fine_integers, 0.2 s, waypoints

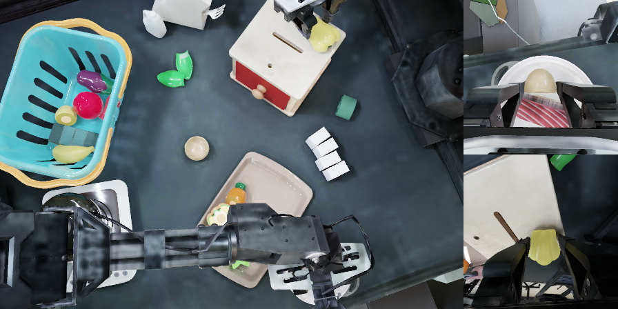R 156 -235 128, -19 -7 -98, 32 -95 0, 38. L -251 -111 40, -46 -12 -88, 10 98 -19, 38. Camera -104 3 707, 16 -6 -99, -32 -95 0
15620,-23513,12780,30489,5043,-3064,3780,-25138,-11094,3964,-2006,-26598,2245,3771

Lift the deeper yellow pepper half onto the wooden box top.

15592,-23542,12743,30503,5166,-3078,0,-24923,-11244,4369,-1945,-26521,2385,0
